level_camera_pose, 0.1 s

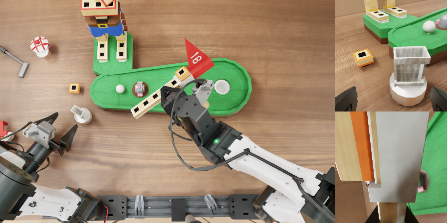R -11 739 276, -48 47 74, 42 86 -27, 16. L -322 849 219, 49 22 84, 86 3 -51, 72. Camera 907, -1 96 28, 100 1 0
R497685319452547574542586473016 L420712305549522584586503449072

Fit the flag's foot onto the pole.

R497685319452547574542586473003 L422712304550521584586501448072
